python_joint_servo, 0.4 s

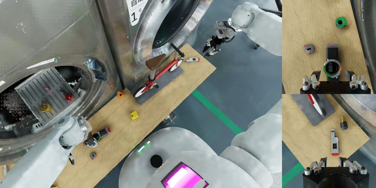R joints 24 -2 -76 75 24 -15 -67, 354 -613 327, 11 14 -98, 80 -60 0, 34. L joints -38 -49 94 -107 152 -44 -51, 402 158 310, 0 0 -100, 98 -21 0, 66. Camera 203 13 1180, 23 -20 -95, -66 -75 0
right.servo_j([0.417, -0.031, -1.319, 1.315, 0.420, -0.266, -1.161])
right.gripper.move(0.034)
left.servo_j([-0.662, -0.852, 1.646, -1.866, 2.657, -0.772, -0.890])
left.gripper.move(0.066)

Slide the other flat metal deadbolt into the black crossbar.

right.servo_j([0.394, -0.009, -1.345, 1.306, 0.443, -0.261, -1.110])
right.gripper.move(0.035)
left.servo_j([-0.727, -0.890, 1.738, -1.864, 2.554, -0.739, -0.815])
